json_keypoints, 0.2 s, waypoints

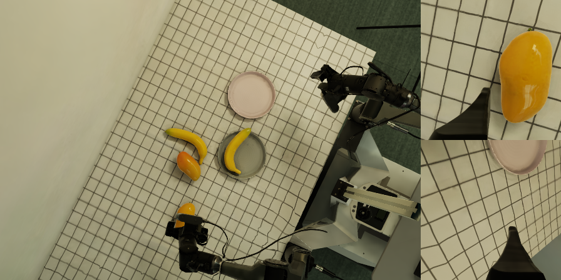R 228 -290 191, 56 -2 -83, 80 -25 55, 46. L 413 359 91, 22 -22 -95, -96 -23 -17, 91. Camera 433 118 1435, 3 -5 -100, -90 -44 0
{"right": {"points": [160.5, -287.7, 289.6, 201.9, -281.7, 172.4, 254.4, -298.4, 208.6]}, "left": {"points": [386.2, 386.2, 204.7, 359.5, 346.5, 81.4, 465.9, 372.0, 100.1]}}

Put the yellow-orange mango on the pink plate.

{"right": {"points": [160.6, -287.7, 289.7, 201.8, -281.6, 172.3, 254.8, -298.6, 208.9]}, "left": {"points": [394.8, 378.2, 168.7, 369.0, 339.2, 45.2, 474.9, 364.0, 64.6]}}
